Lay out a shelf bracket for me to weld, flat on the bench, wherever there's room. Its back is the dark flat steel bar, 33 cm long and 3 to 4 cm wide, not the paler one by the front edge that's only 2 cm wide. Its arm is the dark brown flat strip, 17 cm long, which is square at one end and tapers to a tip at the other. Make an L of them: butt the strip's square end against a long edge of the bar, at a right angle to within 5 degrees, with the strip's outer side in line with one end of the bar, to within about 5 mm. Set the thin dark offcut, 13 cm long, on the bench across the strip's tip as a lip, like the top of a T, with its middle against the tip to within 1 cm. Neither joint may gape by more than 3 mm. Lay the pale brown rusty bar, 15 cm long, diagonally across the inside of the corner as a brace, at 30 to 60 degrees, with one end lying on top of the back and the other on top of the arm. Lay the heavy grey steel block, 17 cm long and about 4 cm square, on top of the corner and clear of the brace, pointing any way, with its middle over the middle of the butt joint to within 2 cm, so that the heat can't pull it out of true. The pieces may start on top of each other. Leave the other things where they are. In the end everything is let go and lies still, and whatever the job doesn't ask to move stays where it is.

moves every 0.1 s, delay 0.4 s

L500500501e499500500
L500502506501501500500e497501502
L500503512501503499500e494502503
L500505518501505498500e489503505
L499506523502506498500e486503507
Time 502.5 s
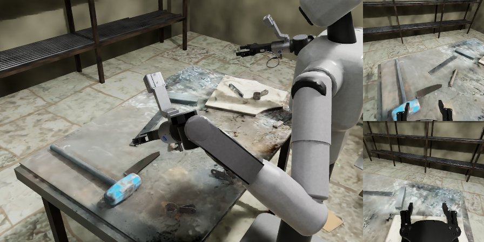C533 R566642619410525535536498593071e657670538 L475644456458557571586499551071e569647388

L500506529502507498500e485504509
L501507534502508498500e482504510
L502507538502509498500e480503511
L503508541501510498500e477502513
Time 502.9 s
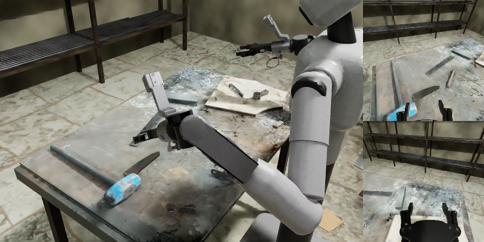C533 R566642619410525535536498593071e657670538 L475645461463557574588497547071e566648390

L504509544500511498500e475501514
L506509546499512498500e473499515
L508509546498512499500e472497515
L509510546498513500500e472495516
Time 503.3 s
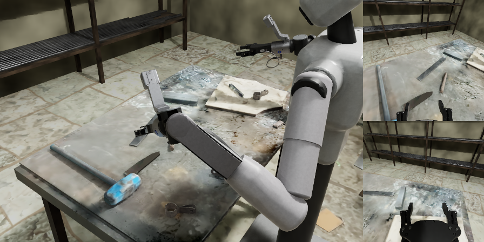C533 R566642619410525535536498593071e657670538 L476649475474556579593493536071e559649394

L510512544496513500500e471493516
L510513541494512500500e470490517
L510513537493512501500e471488516
L509515533492512502500e472486516
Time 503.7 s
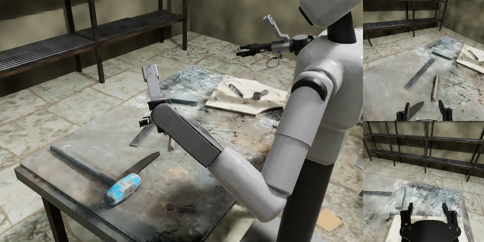C533 R566642619410525535536498593071e657670538 L479653494489558581597491520071e548649400

L508517527491512503500e473483515
L505518522489510503500e474481514
L501520515488509504500e475479513
L498520509488508505500e477478511
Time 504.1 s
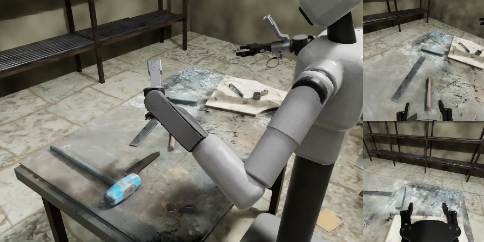C533 R566642619410525535536498593071e657670538 L484659509502565576600492504071e537645406

L494520502487507505500e479477510
L489520497486505505500e481476509
L485518492487504506500e483476507
L483517486487503506500e486476505
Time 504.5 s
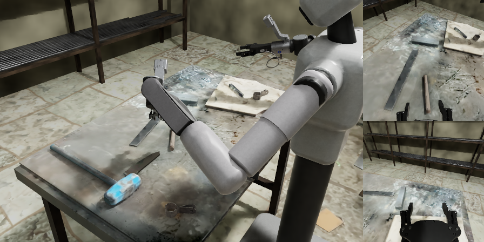C533 R566642619410525535536498593071e657670538 L486667517509576565599496490071e527637411

L480516481487502506500e488476504
L478514479487501506500e489477504
L476511476488500506500e491478503
L476508475489500506500e493480502
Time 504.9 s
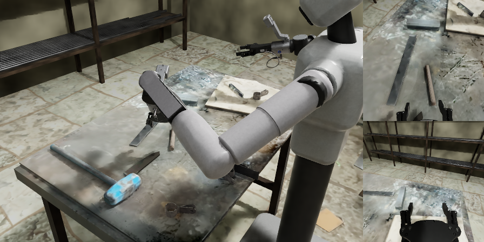C533 R566642619410525535536498593071e657670538 L482676516508587549599501483071e520628415

L476506474490499505500e494482501
L479504476491499504500e495483501
L480503477492499504500e496485500
L483501479493499504500e497488500
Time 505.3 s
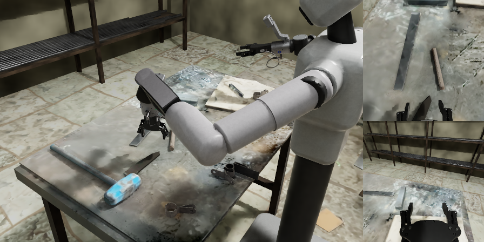C533 R566642619410525535536498593071e657670538 L474681507501594533598505481071e516620416

L486500482494499503500e498491499
L490500487496499502500e499493500
L493500493e499496499
L497500497e500498500
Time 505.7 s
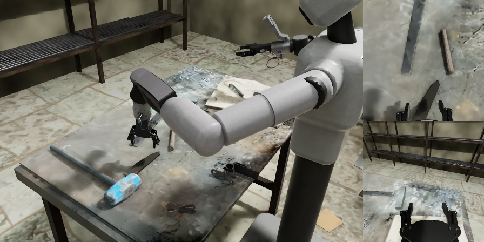C533 R566642619410525535536498593071e657670538 L466683498495598521598509482071e514613416

hold
hold
hold
hold
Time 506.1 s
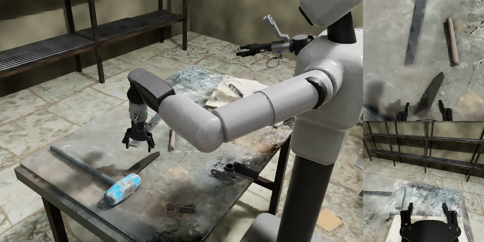C533 R566642619410525535536498593071e657670538 L462684493493598516598510482071e514611416

L501501501499501500500e499499502
L506505506498503500500e497498506
L513509512496506499500e495496513
L518512516493509499500e492493520
L520514516490512499500e491489526
L520514514488513500500e491485530
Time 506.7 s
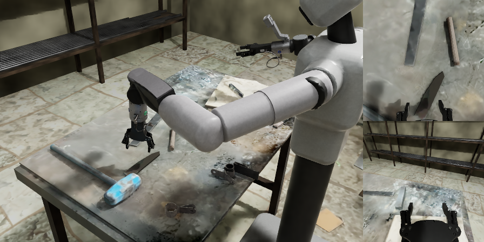C533 R566642619410525535536498593071e657670538 L462684493493599515598510481071e514610417

L516512509487513502500e492481532
L510509502485513503500e494478533
L502504495483512505500e496475534
L494498489483511507500e498472533
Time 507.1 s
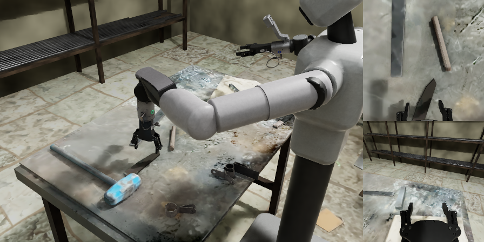C533 R566642619410525535536498593071e657670538 L470689499495600505594506467071e511607425

L487493484483510509500e501471530
L480487481483508510500e503472527
L478483481485506509500e504474524
L479482482488504508500e505477519
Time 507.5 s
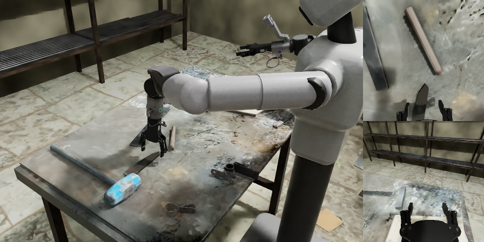C533 R566642619410525535536498593071e657670538 L473693498490598485587501451071e509598438

L482484485491503507500e505482513
L488489491494502505500e503489508
L495495497e501496504
L499498500
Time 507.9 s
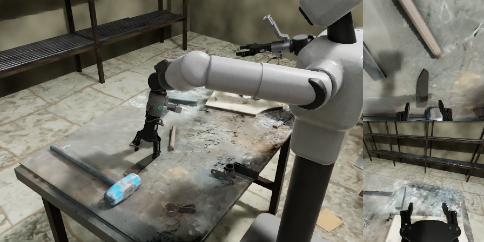C533 R566642619410525535536498593071e657670538 L466688491476591465581499442071e510588448

hold
hold
hold
hold
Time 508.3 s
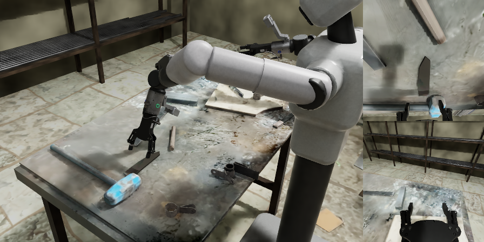C533 R566642619410525535536498593071e657670538 L463685488470587460580500440071e511584451

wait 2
L499506500500500500486
L499512500501500500486
L501517500500500499491
L502512499
L502512500
L501514501
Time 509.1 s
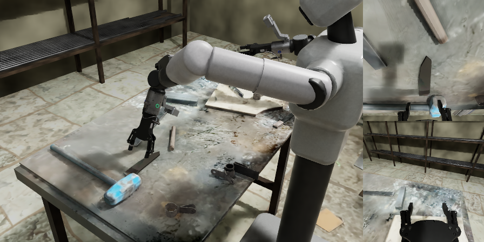C533 R566642619410525535536498593071e657670538 L462686488470587460580500440063e511585451

L502517501
L502512500
L502512500
L502514500
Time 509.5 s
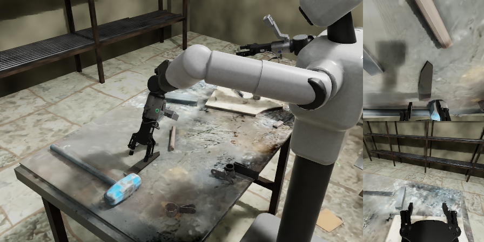C533 R566642619410525535536498593071e657670538 L462690488470587460580500440058e510588452

L503512500
L502508500e499509497
L501506501e499508497
L502506499
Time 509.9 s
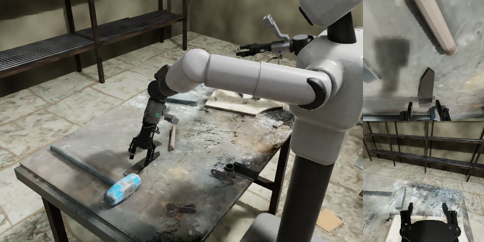C533 R566642619410525535536498593071e657670538 L462695488470587460580500440058e510591454

L501504499
L501502499500500500460
L501502500500500500460
L501502500500500500460
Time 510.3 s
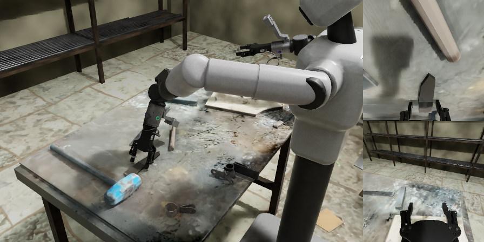C533 R566642619410525535536498593071e657670538 L462698488470587460580500440058e510594454

L501502500500500500465
L501501500500500500465
L501501499500500500465
L501497499
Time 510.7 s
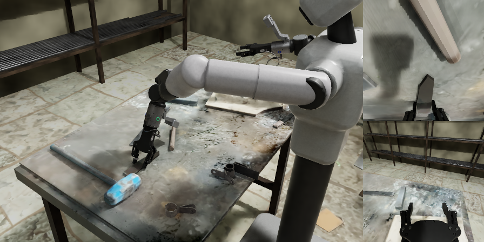C533 R566642619410525535536498593071e657670538 L462698488470587460580500440036e510594454

L501493500
L500488500
L498483501
L497482500
L497482501
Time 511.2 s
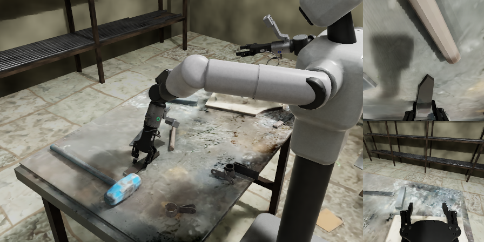C533 R566642619410525535536498593071e657670538 L463698488470587460580500440036e510594453

L497482501
L498482501
L498482500
L498482500
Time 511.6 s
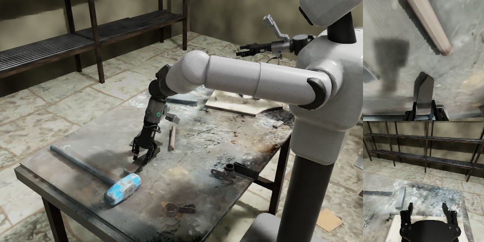C533 R566642619410525535536498593071e657670538 L463693488471587460580499440036e510591452

L497488501
L497494501
L498497500
L498497500
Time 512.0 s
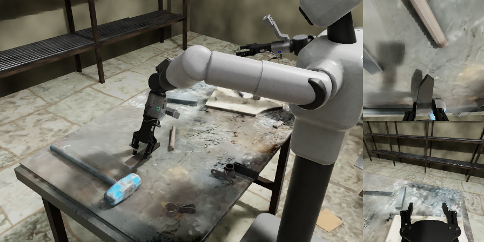C533 R566642619410525535536498593071e657670538 L463687488471587460580499440036e510587451

L498497500
L499498500
hold
hold
hold
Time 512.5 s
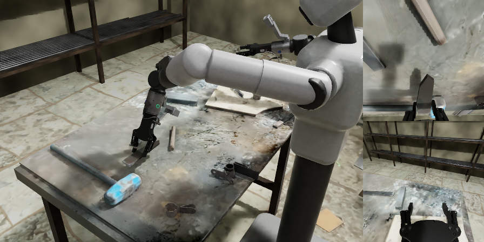C533 R566642619410525535536498593071e657670538 L463685488470587460580500440036e510586450

L499500507500503500490e500501502
L498501527501511500490e501505511
L500503555501522501490e502511523
L507506580501531501490e505517534
L520509598501537500490e508523542
L534511608500540500490e513528546
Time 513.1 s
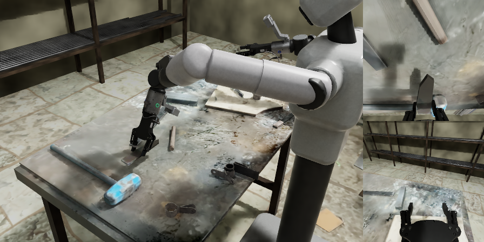C533 R566642619410525535536498593071e657670538 L462685490468586461578500437036e511586452

L549513611500541499490e518532547
L563515606500540498490e522533545
L571514593499536497490e525532541
L571513578499531497490e526530535
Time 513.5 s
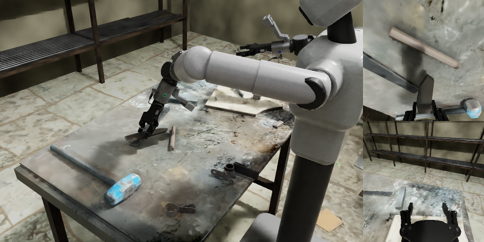C533 R566642619410525535536498593071e657670538 L465686523452585480540502409036e513593465

L565511561500525497490e524525528
L552509543500519497490e520519520
L533506524499511498490e513512512
L514503509500504499490e506505505
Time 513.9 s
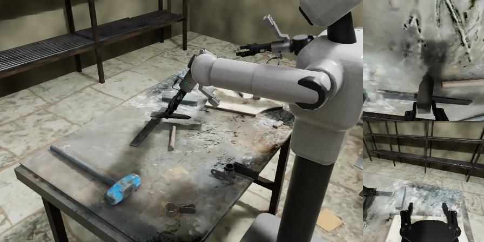C533 R566642619410525535536498593071e657670538 L488690564448585507485500401036e522604481

L504502502
hold
hold
hold
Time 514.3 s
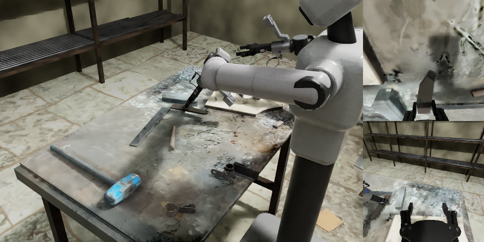C533 R566642619410525535536498593071e657670538 L505692579453587518463500407036e529611489

L501507502500499500490
L501512503500498500490
L501512503
L500509502
L498509501
L496507502
